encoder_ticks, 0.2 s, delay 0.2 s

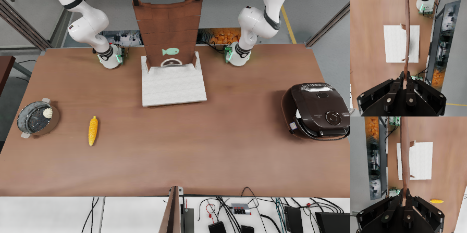R joints 43 -24 20 -95 7 72 -32, 130 -161 584, 0 -1 -100, 100 9 0, 12. L joints -43 -20 -25 -92 -8 74 17, 106 120 586, 0 0 -100, -100 -9 0, 12. Camera 853 20 1052, -33 -1 -94, 0 100 -1
2533,1776,2270,971,2126,2862,1687,12,1563,1816,1761,1001,1961,2885,2236,12

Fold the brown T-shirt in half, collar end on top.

2533,1776,2269,970,2127,2867,1685,0,1563,1816,1761,1000,1960,2889,2237,0
